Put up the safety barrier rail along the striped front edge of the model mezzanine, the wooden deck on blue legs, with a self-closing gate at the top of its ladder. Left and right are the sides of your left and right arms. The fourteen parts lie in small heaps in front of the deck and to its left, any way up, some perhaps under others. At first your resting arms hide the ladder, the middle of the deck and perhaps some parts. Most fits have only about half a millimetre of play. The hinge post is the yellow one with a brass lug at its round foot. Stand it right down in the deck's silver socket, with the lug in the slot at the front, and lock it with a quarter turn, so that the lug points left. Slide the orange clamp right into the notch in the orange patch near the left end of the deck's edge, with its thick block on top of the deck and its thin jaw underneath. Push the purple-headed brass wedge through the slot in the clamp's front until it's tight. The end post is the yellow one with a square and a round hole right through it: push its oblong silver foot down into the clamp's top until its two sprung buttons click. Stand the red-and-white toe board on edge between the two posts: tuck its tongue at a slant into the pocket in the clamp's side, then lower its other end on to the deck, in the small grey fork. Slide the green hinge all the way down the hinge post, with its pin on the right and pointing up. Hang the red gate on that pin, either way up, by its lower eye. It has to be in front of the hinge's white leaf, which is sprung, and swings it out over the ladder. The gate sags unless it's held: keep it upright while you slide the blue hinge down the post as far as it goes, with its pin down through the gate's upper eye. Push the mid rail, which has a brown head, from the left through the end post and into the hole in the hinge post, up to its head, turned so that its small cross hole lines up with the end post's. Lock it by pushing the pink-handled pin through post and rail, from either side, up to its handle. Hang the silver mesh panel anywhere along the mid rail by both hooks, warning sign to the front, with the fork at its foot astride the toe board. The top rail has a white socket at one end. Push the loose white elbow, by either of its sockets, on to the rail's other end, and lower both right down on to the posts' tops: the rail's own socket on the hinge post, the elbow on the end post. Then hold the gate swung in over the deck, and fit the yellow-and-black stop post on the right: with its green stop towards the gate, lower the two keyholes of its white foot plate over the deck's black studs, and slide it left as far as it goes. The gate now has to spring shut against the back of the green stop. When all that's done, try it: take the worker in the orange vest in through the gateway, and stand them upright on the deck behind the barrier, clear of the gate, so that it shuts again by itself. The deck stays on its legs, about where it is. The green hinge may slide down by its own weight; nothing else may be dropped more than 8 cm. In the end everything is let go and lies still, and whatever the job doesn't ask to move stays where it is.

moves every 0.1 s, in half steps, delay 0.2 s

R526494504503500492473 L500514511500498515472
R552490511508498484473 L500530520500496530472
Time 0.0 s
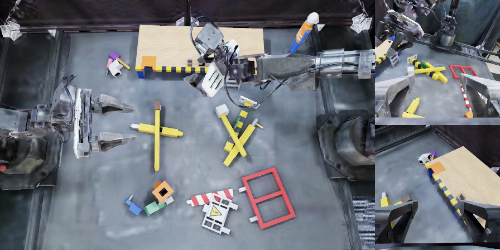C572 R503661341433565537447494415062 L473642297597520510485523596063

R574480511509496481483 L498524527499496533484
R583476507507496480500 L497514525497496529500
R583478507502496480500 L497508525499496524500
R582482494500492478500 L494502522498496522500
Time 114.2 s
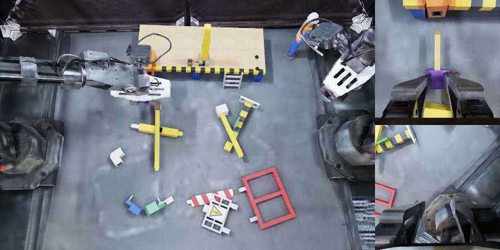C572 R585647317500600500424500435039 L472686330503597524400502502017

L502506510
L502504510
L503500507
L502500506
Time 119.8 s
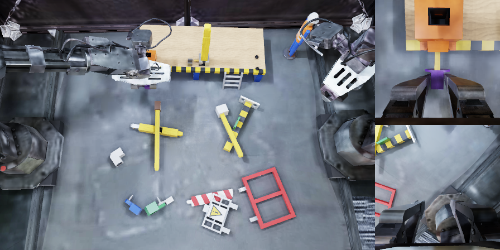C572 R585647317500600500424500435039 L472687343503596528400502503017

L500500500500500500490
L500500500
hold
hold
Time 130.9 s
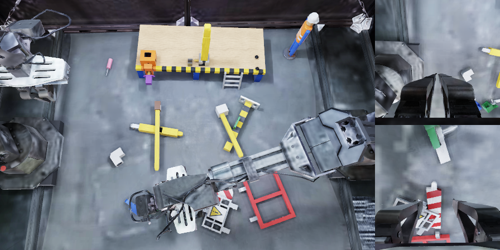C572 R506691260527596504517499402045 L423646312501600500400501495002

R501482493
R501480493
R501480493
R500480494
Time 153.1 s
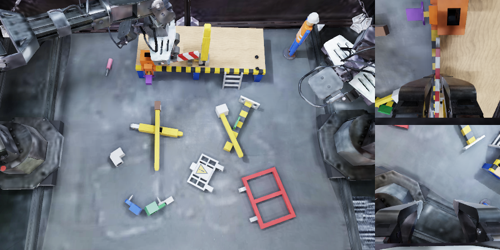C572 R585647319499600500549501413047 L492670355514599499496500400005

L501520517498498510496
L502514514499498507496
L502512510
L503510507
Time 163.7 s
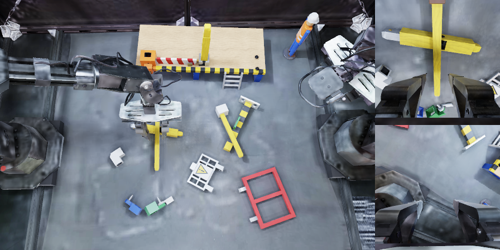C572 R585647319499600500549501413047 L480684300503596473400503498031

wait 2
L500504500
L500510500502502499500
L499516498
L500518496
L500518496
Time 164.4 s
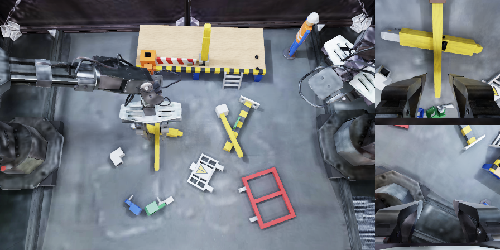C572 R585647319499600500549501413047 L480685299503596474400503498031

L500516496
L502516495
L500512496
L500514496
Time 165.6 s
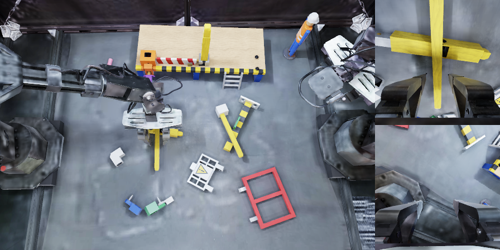C572 R585647319499600500549501413047 L480692298503596474400503499031

L500500500500500500469
L500500500500500500469
L500500500500500500482
L500498500500500500490
L500498500500500500490
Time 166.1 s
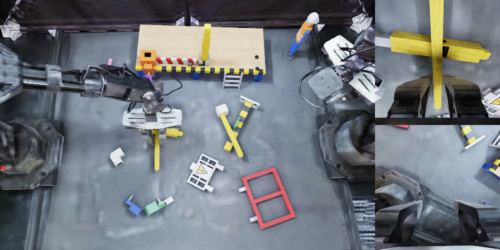C572 R585647319499600500549501413047 L480692298503596474400503499011

L500500500500500500490
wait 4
L504476500501500497490
L512450502500500496490
L511432500501502493490
L513424501503502492490
L497440482502514495490
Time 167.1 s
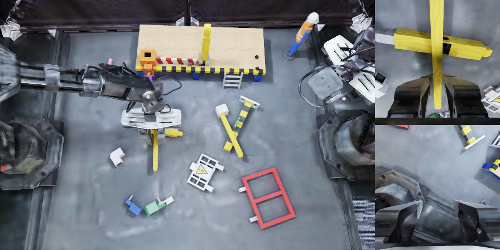C572 R585647319499600500549501413047 L479689297502596473400502499011

L481460460503528497490
L471478447503540497490
L463492442504544498490
L459498443502544499490
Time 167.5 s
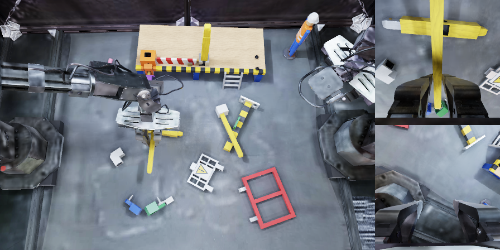C572 R585647319499600500549501413047 L477682293500597474401503510011

L459496448504544498490
L458496452503544497490
L457498453501544497490
L454498458501544497490
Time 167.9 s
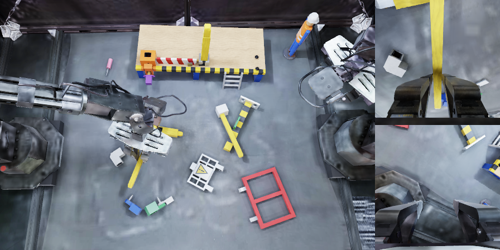C572 R585647319499600500549501413047 L469683283492597477407502537011

L453500459501544497490
L454500463501544497490
L452502464501544497490
L452502468501544497490
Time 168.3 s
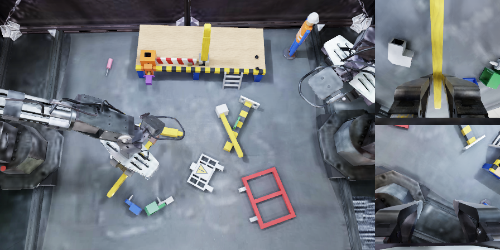C572 R585647319499600500549501413047 L461684275486597480421501562011

L453502470501544497490
L452502472499544498490
L453504476499542498490
L469502487499526498490
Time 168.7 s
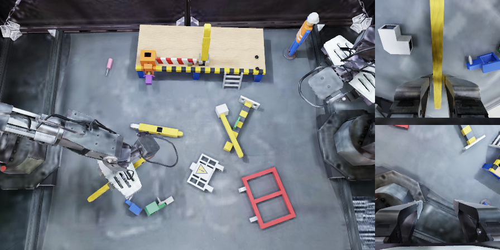C572 R585647319499600500549501413047 L451686269481597485441501581011

L474506489499522498490
L475508493499522498490
L476510490501522497490
L484506494501516497490
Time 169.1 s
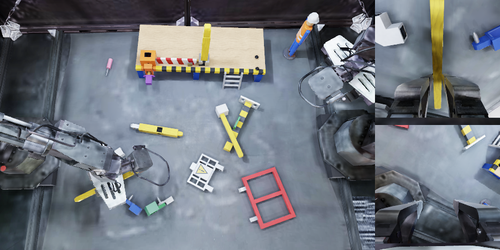C572 R585647319499600500549501413047 L445688266478597488458501591011

L494508496499508498490
L500510500
L500514500
L500518500
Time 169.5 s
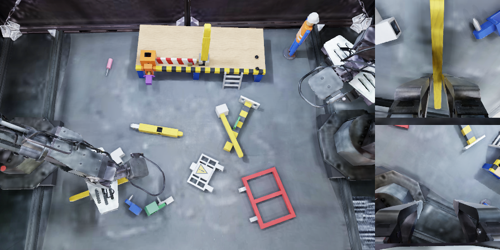C572 R585647319499600500549501413047 L442689265477597491466501594011

L500520500
L498518501
L498512501
L498506501
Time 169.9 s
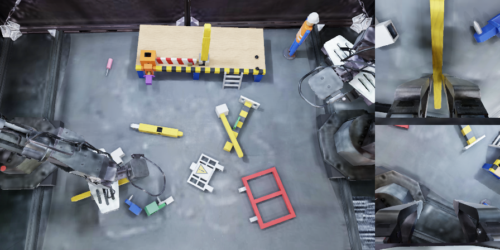C572 R585647319499600500549501413047 L442692265478597490466502594011

hold
hold
hold
hold
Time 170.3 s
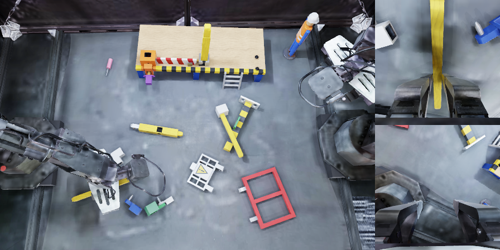C572 R585647319499600500549501413047 L442693265478597490466502594011

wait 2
L501506502499500498490
L504512500498502496490
L504510500
L503512501
L500514500
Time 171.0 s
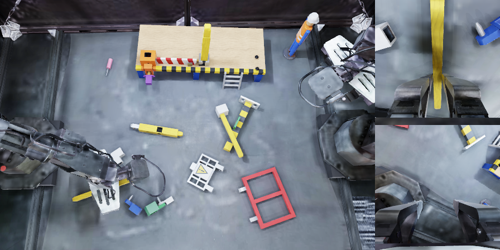C572 R585647319499600500549501413047 L442694265479597490467502594011

L500512500
L500506500
hold
hold
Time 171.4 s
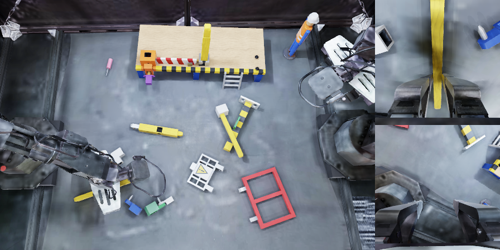C572 R585647319499600500549501413047 L442696265479597490467502594011

hold
L501500502499498498524
L500500500500498500524
L501498502500500500518
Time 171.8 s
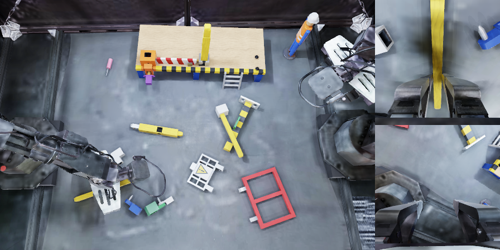C572 R585647319499600500549501413047 L442696265479597490467502594013

L501498502
hold
hold
hold
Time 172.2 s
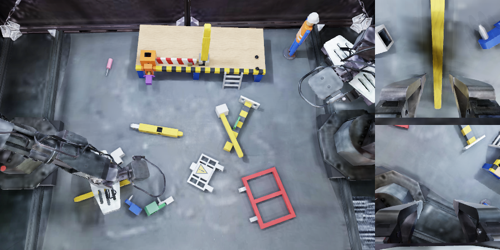C572 R585647319499600500549501413047 L442696265479597490467503594032

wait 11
L509478501500500496500
L520456500500500494500
L532452508499506498500
L539460521502510504500
L553472534503516507500
L562482544505522511500
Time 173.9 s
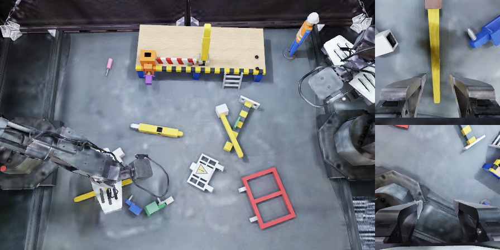C572 R585647319499600500549501413047 L446690265480597490469503595032

L560488544505522511500
L561490548505520511500
L560492551503520512500
L562492556503522512500
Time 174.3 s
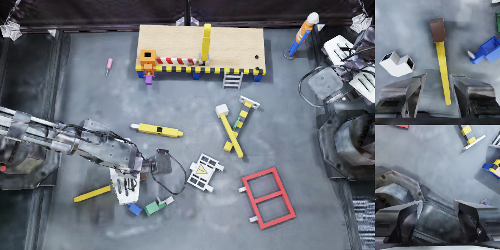C572 R585647319499600500549501413047 L456687273473596495482500598032

L545494540503514507500
L540494544503512507507
L545494551502516510507
L552494563501518513505
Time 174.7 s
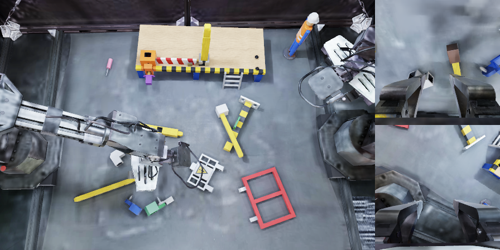C572 R585647319499600500549501413047 L465686281467595500494498600034

L535496548501512508500
L533494549501510508500
L537494558502514510500
L541494567501514513500
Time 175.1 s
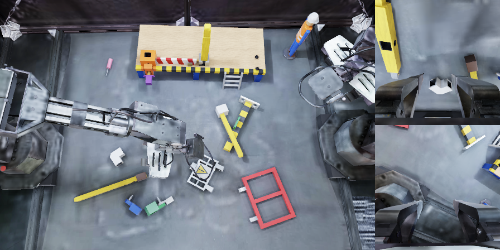C572 R585647319499600500549501413047 L472685290462592504503497600039

L528494551501508508500
L521496545501508508500
L518498542501508508500
L517496541499508509500
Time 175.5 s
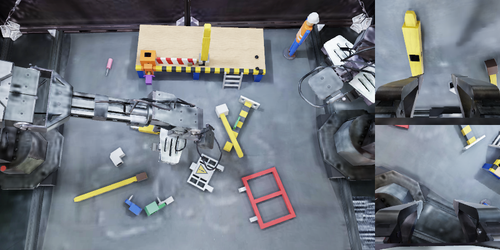C572 R585647319499600500549501413047 L478685300456590507511498599039

L514496540500504506500
L508496525
L501502513
L496506506
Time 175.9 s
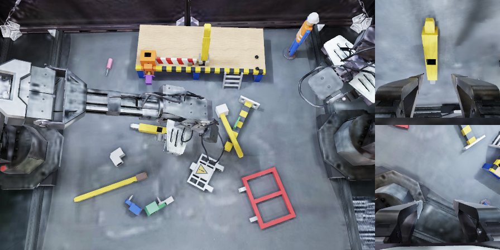C572 R585647319499600500549501413047 L480685306452587509515499599039

L495510504
L489514505500502500500
L485516506
L485514506
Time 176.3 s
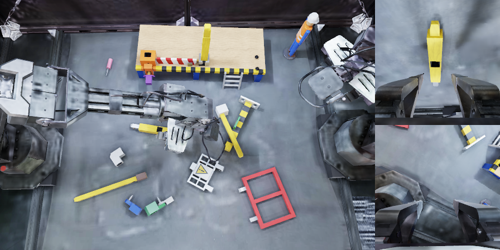C572 R585647319499600500549501413047 L481687307452587509516498599039

L487512505
L491506504
L492502501
L494500500
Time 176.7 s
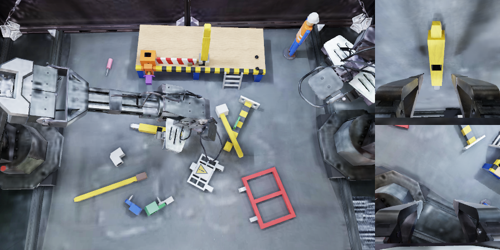C572 R585647319499600500549501413047 L479689308453588509516499599039

L492500501
L494500500
L494500500
hold
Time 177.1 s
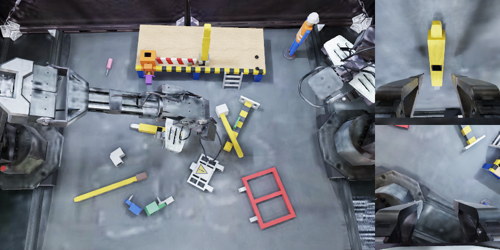C572 R585647319499600500549501413047 L479689308452587509516499599039

hold
L501496502
L501496502
L502496499
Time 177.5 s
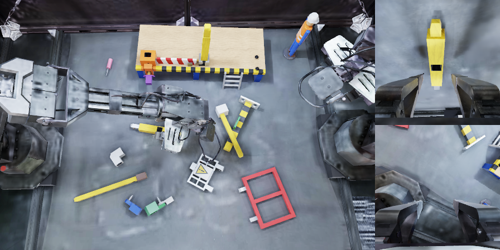C572 R585647319499600500549501413047 L478690308452587509516499599039

L502496499
L502496499
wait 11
L498504501
L494510500
L490514502
L490512502
L488512503
L488514503
L487516505
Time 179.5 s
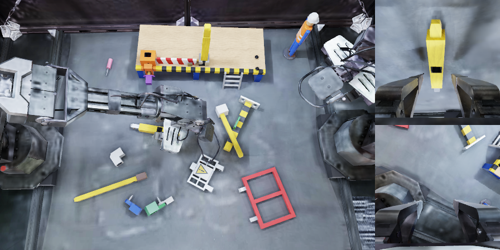C572 R585647319499600500549501413047 L478691308452587509517499599039

L487516505
L485516506
L485516506
L491512504
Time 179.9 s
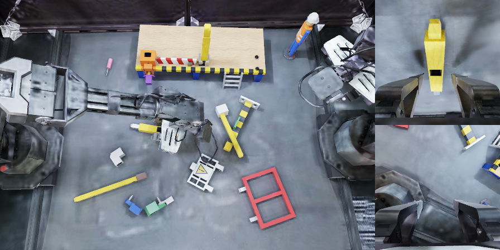C572 R585647319499600500549501413047 L476693308453588509517499599039

L492508506
L493504503
L493504503
L493504503
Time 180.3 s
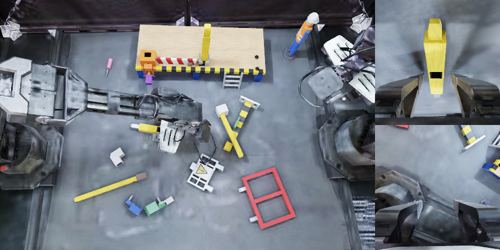C572 R585647319499600500549501413047 L476695309453588509517499599039

L493504503
L494504502
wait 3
L498502501501500502460
L500502500501500502460
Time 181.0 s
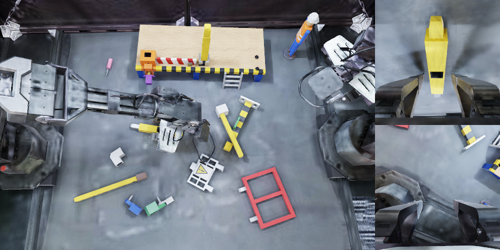C572 R585647319499600500549501413047 L475695309452587509517499599039

L500502500501502502474
L500502500500502500482
L500502500500500500482
L500502500500500500482
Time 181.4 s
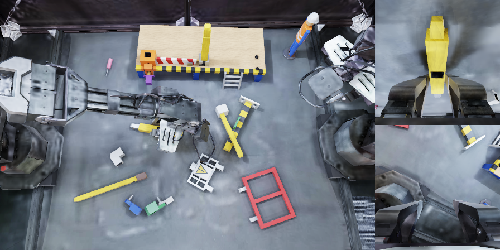C572 R585647319499600500549501413047 L475695309452587510517498599019

L500502500
L500502500
L500502500
L499500498
L504476500499500498490
L511452500500500496490
L511434500500500494490
L513424501499502492490
L498432505486502486490
L483442507473502483490
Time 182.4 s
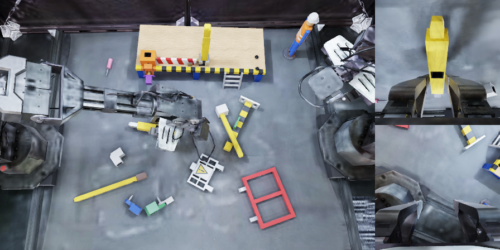C572 R585647319499600500549501413047 L474690309451587510516498599019

L472456512465502478490
L468468511464500476490
L471474508466500471490
L472476505466500466490
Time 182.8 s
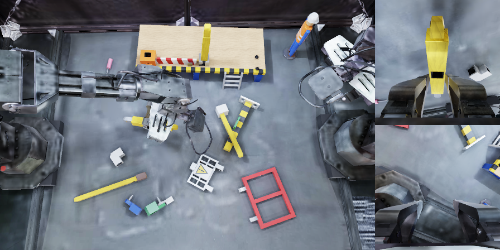C572 R585647319499600500549501413047 L471682310459591497519512597019

L476474504471500462490
L477474503473498461490
L484472504476496458490
L490474506478494457490
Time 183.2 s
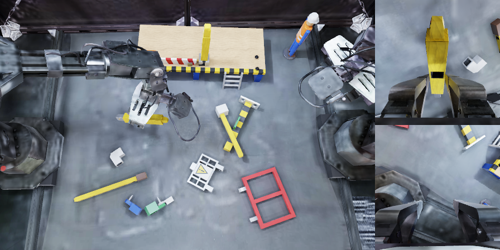C572 R585647319499600500549501413047 L466679312477595479524527593019

L505474511480492456490
L515474515482490456490
L526474522484488457490
L533470527484486457490
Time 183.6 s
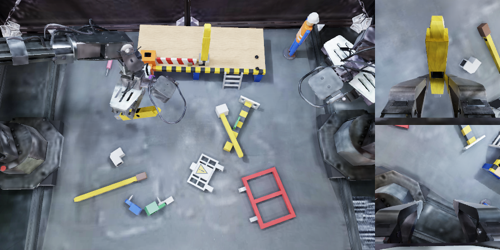C572 R585647319499600500549501413047 L465675314501594466529532590019

L537466537488484455490
L536464544490484454490
L533460553494482455490
L533458558497480456490
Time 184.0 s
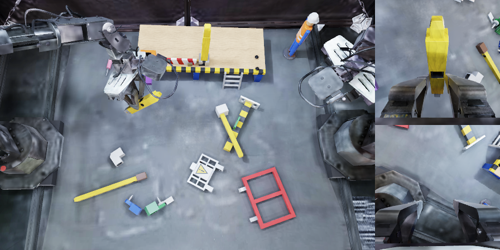C572 R585647319499600500549501413047 L470670320527587460531532590019

L529454564501478456490
L525452570504478457490
L518452575506476458490
L514452576508476462490
